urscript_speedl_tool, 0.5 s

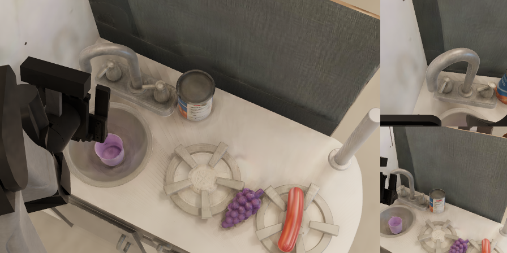R -174 796 359, 24 46 85, 96 3 -29, 71. Camera 883, 0 93 37, 100 0 0

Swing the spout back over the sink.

speedl(in_tool([0.017, -0.007, 0.044, 0.01, 0.00, -0.02]), a=5)
rq_move(12)
